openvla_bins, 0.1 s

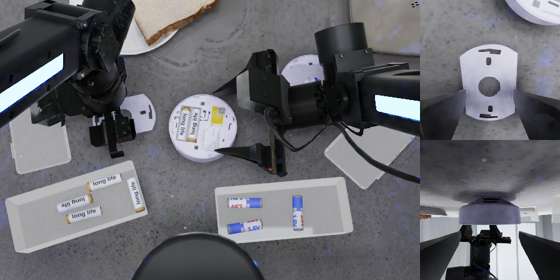R 18 -26 702, -90 15 40, 2 95 -31, 82. L -137 -36 754, 1 30 95, 20 93 -30, 54. Camera 719, 0 -30 -95

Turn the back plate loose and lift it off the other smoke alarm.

128 128 128 128 128 128 252 128 129 129 128 128 128 210
